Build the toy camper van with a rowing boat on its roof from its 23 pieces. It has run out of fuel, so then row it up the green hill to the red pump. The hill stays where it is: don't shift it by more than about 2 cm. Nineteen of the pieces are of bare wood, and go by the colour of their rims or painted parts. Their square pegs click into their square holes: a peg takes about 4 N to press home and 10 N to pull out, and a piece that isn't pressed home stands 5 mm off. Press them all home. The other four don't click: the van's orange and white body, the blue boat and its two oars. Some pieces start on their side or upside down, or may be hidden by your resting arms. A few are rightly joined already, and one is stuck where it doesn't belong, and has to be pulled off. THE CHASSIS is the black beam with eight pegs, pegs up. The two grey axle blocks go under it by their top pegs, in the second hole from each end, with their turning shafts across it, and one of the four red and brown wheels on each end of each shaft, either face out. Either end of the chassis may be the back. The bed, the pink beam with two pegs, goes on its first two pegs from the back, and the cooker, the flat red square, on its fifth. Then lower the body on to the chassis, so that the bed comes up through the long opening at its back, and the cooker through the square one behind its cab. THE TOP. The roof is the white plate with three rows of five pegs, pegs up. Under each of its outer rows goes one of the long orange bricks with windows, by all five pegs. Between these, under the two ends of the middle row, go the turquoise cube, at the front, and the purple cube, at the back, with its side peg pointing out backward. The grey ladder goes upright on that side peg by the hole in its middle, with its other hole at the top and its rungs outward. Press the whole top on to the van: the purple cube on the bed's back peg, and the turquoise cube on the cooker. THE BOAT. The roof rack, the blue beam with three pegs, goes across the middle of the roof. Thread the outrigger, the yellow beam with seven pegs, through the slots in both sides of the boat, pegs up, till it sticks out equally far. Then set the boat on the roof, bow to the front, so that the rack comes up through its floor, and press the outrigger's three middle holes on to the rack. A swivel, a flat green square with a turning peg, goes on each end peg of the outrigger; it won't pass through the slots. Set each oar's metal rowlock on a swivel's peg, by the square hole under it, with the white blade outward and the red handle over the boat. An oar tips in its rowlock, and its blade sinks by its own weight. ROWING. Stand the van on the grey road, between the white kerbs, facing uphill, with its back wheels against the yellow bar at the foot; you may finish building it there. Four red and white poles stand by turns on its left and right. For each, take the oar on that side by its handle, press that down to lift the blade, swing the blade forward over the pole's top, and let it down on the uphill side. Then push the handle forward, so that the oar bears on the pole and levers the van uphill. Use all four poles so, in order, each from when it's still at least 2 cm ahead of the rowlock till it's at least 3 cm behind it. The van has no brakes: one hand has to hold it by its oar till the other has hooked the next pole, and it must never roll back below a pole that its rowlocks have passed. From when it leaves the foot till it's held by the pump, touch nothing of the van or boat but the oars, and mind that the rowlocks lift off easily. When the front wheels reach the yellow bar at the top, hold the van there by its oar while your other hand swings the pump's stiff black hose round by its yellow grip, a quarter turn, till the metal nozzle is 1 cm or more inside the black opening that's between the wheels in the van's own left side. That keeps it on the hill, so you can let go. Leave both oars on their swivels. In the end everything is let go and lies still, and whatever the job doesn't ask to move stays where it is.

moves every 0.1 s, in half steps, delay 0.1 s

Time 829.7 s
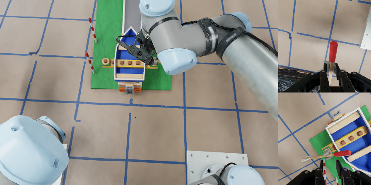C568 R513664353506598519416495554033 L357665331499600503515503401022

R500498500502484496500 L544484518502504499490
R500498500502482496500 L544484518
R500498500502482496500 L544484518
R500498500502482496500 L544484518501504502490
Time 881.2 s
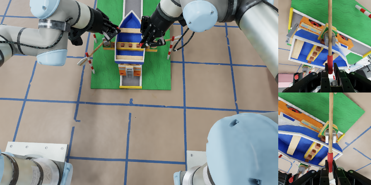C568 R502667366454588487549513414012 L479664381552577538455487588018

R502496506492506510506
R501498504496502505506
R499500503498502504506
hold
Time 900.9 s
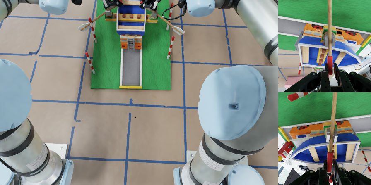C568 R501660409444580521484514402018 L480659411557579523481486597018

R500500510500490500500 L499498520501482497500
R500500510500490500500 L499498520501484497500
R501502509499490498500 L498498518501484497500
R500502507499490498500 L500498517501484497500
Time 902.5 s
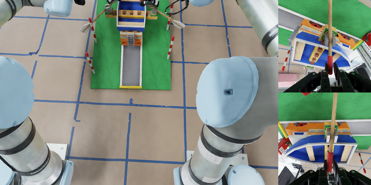C568 R501660412443581514496514401018 L479658418553578534461487591018

R501502504 L500498507
R501502504 L500498507500494500500
R501502504500496500500 L500498507
R501502504 L500498507502494499500
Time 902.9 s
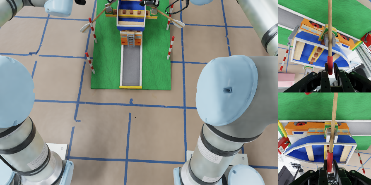C568 R501660412443581513497514401018 L479658419552578535459487590018

R501502504499496498500 L500498507502494499500
R501502504 L500498507
L501500504
hold
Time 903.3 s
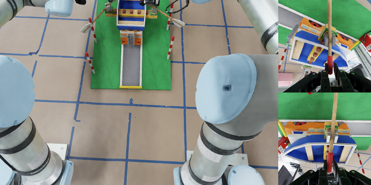C568 R501660412443581512499514401018 L479658420552577537457487589018

hold
hold
hold
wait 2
R499500498500500500481
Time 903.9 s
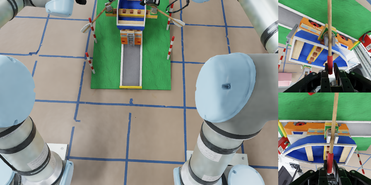C568 R501660413443581512499514401018 L479658420552577537456486589018

R499500498500500500481
R499500498500500500481
hold
R500498500500500500487
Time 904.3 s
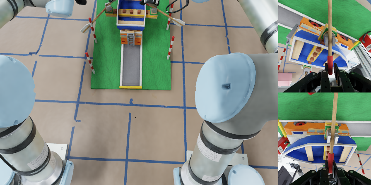C568 R501660413443581512499514401013 L479658420552577537456487589018

R500498500500500500487
R500498500501500502487
hold
hold
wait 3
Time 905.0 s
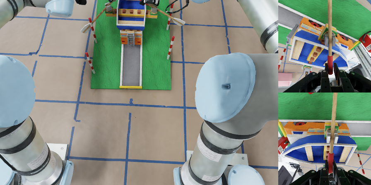C568 R501660413443581512499514401013 L479658420552577537456487589018

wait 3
R498502501500500493490
R498506501498502487490
R496510501498502480490
R492512503497504475490
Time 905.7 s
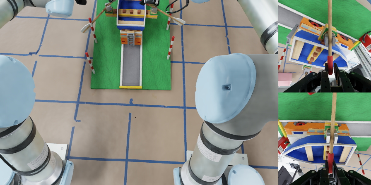C568 R501660412444582512499514401013 L479658420552577537456487589018

R492518503498504472490
R492520503498504470490
R492520503497504468490
R492520503497502468490
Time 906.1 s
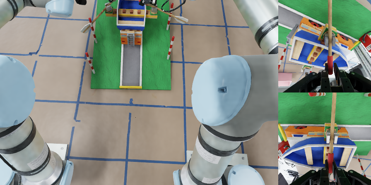C568 R500661413454588512499514401012 L479658420552577537456487589018

R494520502497500468490
R494520502497498468490
R496520501498496470490
R494520499498494470490
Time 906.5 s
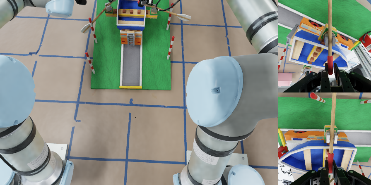C568 R500663413466593512501513401012 L479658420552577537456487589018

R496520498498492470490
R497520495498490470490
R497520495498488470490
R498518494499488471490
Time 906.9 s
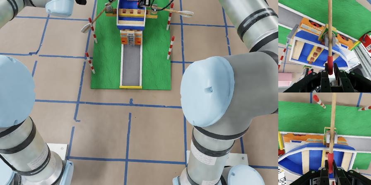C568 R499665412477597510505512401012 L479658420552577537456487589018

R498518494501486470490
R499518491502484472490
R499518491502482474490
R500516490502480474490
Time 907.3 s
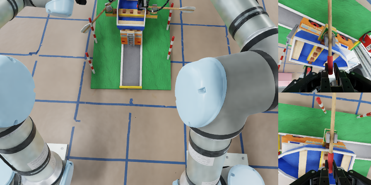C568 R499667412489599510512511401012 L479658420552577537456487589018

R500516490501478477490
R501514487502476482490
R501512487501472484490
R503510486500470490490
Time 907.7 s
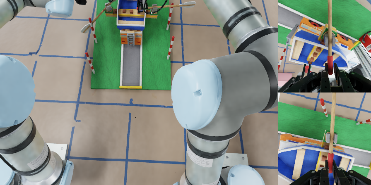C568 R500668410497599510522510403012 L479658420552577537456487589018

R503510483500470493490
R503506483500470493490
R503502483501470494490
R505502482501468494490
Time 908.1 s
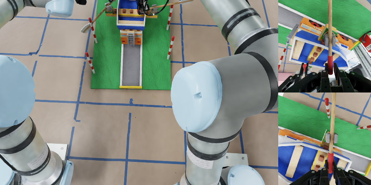C568 R500670409499600510534510406012 L479658420552577537456487589018

R506502484499468496490
R506502484499468496490
R506502484499468496490
R507504485499468496490
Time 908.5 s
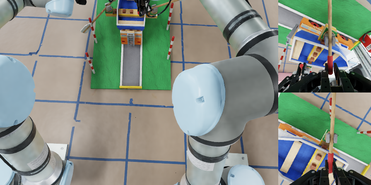C568 R501670407500600510546509412012 L479658420552577537456487589018

R507504485501468494490
R507504485501468494490
R508502487499470498490
R508498487496470501490
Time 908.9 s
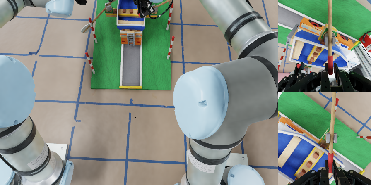C568 R502670405500600510557508419012 L479658420552577537456487589018

R506494488491476508490
R505490489488480514490
R503488493484486519490
R502484496483492521490
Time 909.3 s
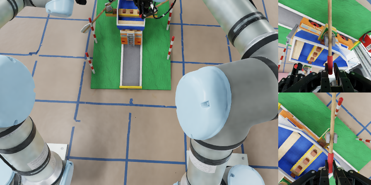C568 R502670403497600507566507425012 L479658420552577537456487589018

R501482497482494523490
R500484500480496524490
R500486500480498524490
R500486500480498524490
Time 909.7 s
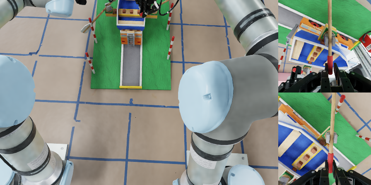C568 R503667403488599499567508426012 L479658420552577537456487589018

R499486503480500524490
R499486503480500524490
R501486504481502525490
R499486506481504525490
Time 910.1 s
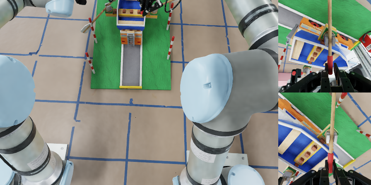C568 R503665403478597491567508426012 L479658420552577537456487589018

R500486507481506525490
R500486507483508524490
R498488508483510524490
R498488508483512524490
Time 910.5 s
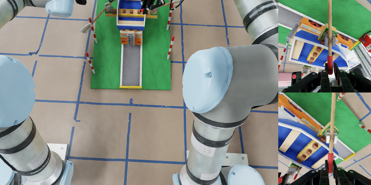C568 R503663403467593485564510424012 L479658420552577537456487589018

R498490508484512523490
R498490508486512522490
R500494507491508516514
R501496504494506509505
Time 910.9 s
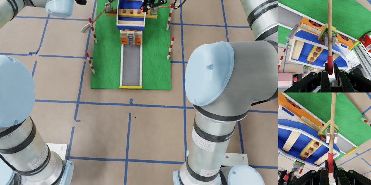C568 R503661404458589481559511420012 L479658420552577537456487589018

R499500503496502505505
R499502503497502502505
hold
R499504503
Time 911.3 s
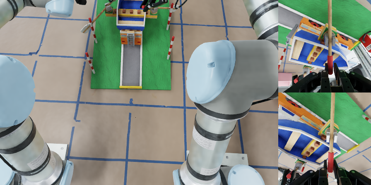C568 R503661404455587480558511419018 L479658420552577537456487589018

R499504503
R499504503
hold
hold
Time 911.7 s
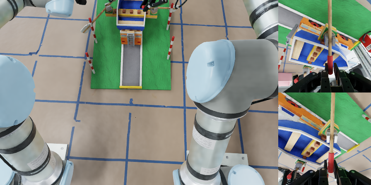C568 R503661404454587480557511419017 L479658420552577537456487589018

hold
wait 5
R499498498501504502500
R498498501499510503500
R497496502501514504500
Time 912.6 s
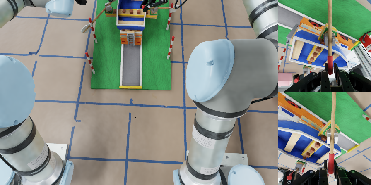C568 R503662405454587479557511418017 L479658420552577537456487589018

R495494503499518506500
R496494508501518504500
R497494509501516504500
R496494512501516504500 L501500502
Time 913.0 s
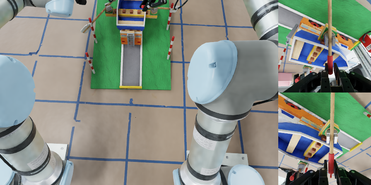C568 R502661405452586482551511415017 L479658420552577537456487589018

R497494517499516503500 L501500504
R496494519499516503500 L501500509
R498494521499516503500 L502498510
R496494522499518503500 L502500513499500498521
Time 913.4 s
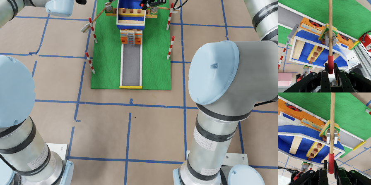C568 R502661407449585486546512412017 L479657420552577537456486589018

R497494524501520504500 L502502513497502499521
R498494526501522504500 L503502515498506501521
R497494527501522504500 L503502515498508501521
R498492528502524503500 L503502515498512501514
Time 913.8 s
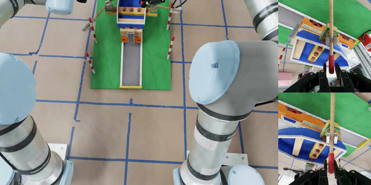C568 R501661410447584489538512408017 L480657422552577537457487589032

R499492530502524503500 L503502515498512501500
R497492531501526504500 L500500514498510501500
R498492533501526504500 L499496516500508500500
R498492533501528504500 L495490513
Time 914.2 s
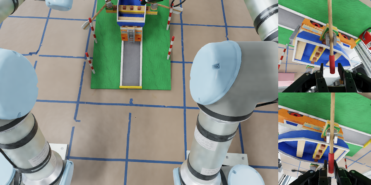C568 R501660414445584495529513405017 L480657423553578534461487591039

R500492534501528504500 L491486511
R500492534501530504500 L484478509
R500492534501530504500 L480472506
R499492527499524503500 L483476504
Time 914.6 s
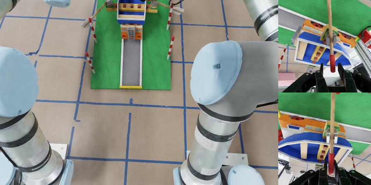C568 R501659418444583502517514403017 L479655425554577533463487592039

R500492524499522503500 L481470501
R500492524499520503500 L480466499
R502494523499520503500 L477464499
R502494523501520504500 L476462497
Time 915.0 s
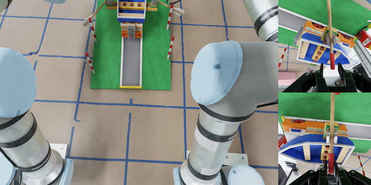C568 R501659421443582507508514401017 L477652425554577533463487592039

R502494523501520504500 L475460495
R502496520501520504500 L474458494
R501494519501518502500 L475460495
R502494523499520503500 L480468499
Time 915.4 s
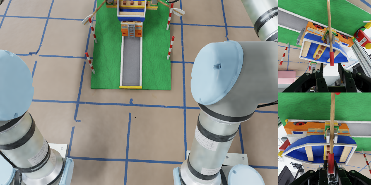C568 R501659424443581512499514401017 L474647424554577533463487592039

R502492528499524503500 L486474505
R502492530501526504500 L491482511
R503494532501528504500 L495488513
R504496534501530504500 L497492517
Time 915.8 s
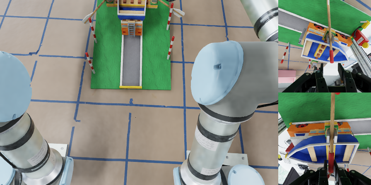C568 R501658427443581517490514402017 L472644425554577533463487592039

R504496534501530504500 L498498518
R503498525499524503500 L500502514
R503498525499522503500 L500502514
R502498523499520503500 L500502514
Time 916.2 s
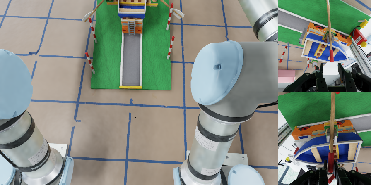C568 R502657431445580524478514403017 L472643426554577533463486592039

R502500520499516503500 L501502512
R502500520499516503500 L500502514
R502500520499516503500 L500502514
R503500518499516503500 L499502513
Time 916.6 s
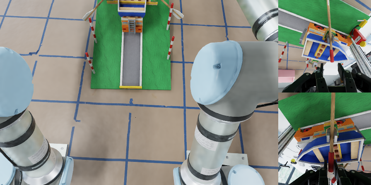C568 R502656434446579528471514405017 L472643428554577533463486592039

R503500518499516503500 L499502513
R501500516499514503500 L501502512
R501500516501514502500 L501502512
R501502512501512502500 L501502512
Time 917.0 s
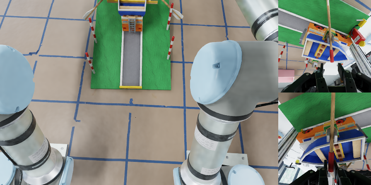C568 R503656436447578532464513408017 L472643429554577533463486592039

R501502512500510500500 L500502510
R501502512498510501500 L500502510
R501502512498508501500 L501502509
R501502512498508501500 L501502509
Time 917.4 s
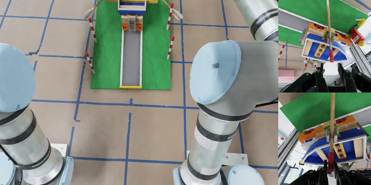C568 R503656437448578534460513409017 L472642430554577533463486592039

R501498509501508502500 L501502509
R501498509501506502500 L501502509
R501498509501506502500 L501502509
R500502507500506500500 L500502507
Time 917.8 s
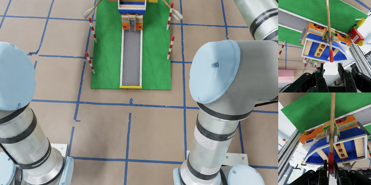C568 R503656438449578536457513411017 L472642431554577533463486592039

R500502507500506500500 L500502507
R500502507500506500500 L500504507
R500502507500506500500 L501504509
R500502507498506501500 L501504509
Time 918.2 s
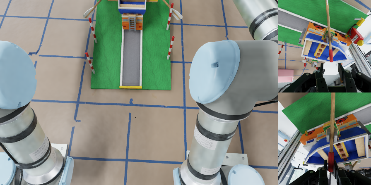C568 R503656439449578538455513412017 L472642432554577533463486592039

R501500509498506501500 L500502510
R501500509498506501500 L500502510
R500500507 L501502509
R499500506 L500502507
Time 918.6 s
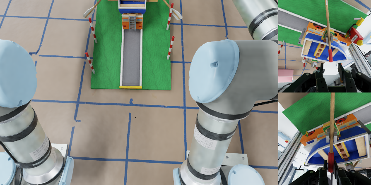C568 R503656440450578538453512413017 L472642433554577533463486592039

R499500503 L501504504
L499504503
L499504503
L501504502
